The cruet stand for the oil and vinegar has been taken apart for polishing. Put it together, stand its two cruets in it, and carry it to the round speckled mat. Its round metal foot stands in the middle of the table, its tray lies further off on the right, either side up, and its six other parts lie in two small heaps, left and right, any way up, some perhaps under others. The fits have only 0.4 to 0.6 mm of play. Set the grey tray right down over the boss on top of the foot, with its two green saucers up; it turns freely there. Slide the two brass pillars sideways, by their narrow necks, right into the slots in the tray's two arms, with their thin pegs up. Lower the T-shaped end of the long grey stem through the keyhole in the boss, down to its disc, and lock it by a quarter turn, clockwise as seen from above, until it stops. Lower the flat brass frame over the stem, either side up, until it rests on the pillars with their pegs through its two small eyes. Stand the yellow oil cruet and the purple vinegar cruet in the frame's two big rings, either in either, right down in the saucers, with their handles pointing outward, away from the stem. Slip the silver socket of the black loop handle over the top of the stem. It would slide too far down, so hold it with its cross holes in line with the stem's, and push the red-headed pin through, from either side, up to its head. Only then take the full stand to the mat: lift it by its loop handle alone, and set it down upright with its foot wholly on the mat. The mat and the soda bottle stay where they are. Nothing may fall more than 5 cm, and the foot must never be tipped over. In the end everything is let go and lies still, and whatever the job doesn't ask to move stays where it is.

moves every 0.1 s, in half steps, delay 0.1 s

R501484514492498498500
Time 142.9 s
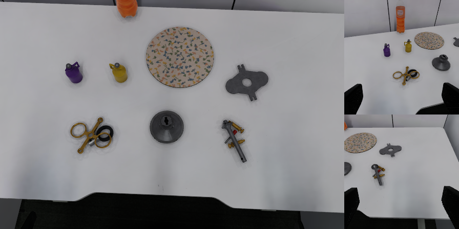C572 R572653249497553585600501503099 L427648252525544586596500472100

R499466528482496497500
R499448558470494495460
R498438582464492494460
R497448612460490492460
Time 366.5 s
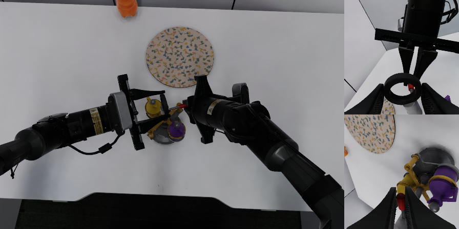C572 R510683311457579544513553416009 L494671310595517528520538410045

hold
L498510502
L498510500
L498508500
R500498502500500498493 L496510500
R500496502502502494493 L496512500
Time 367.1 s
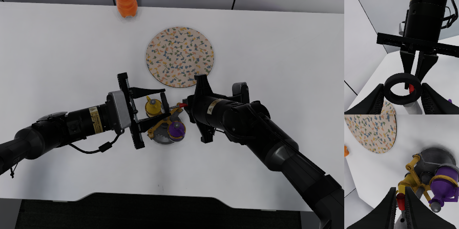C572 R510682312457579544514554417009 L494670310595515528520538410045

L496510500
R500502496 L496508498
R500504494 L496508500
R500504494 L496508500
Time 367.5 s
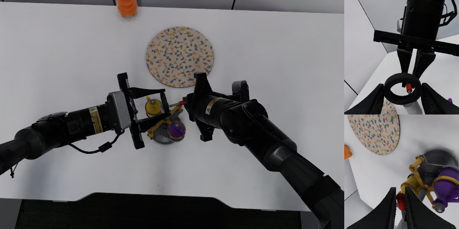C572 R510682313459579546514555418009 L494670310595516528520539410045

R500504494 L496508500
R500504496 L498506498
R500502498 L498506498
L500504500
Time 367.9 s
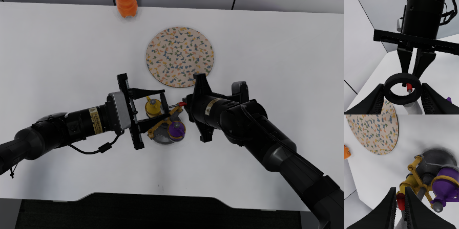C572 R510682312459579545514555417009 L494670310595516528520539410045

hold
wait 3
R502502500498500502493
R502504500498498504493
R502502500
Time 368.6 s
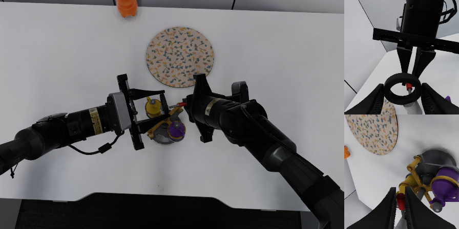C572 R510682312459579545515554417009 L494671310595517528520539410045

R502504498
R504504500
R504504500
R504504500
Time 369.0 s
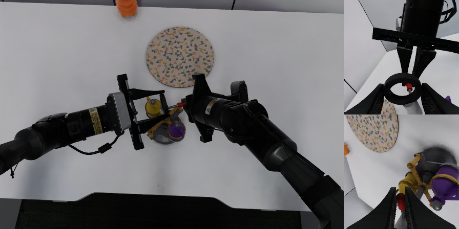C572 R510682312457579544515555418009 L494671310595517528520539410045

R504504498
R504504498
R502504498
hold
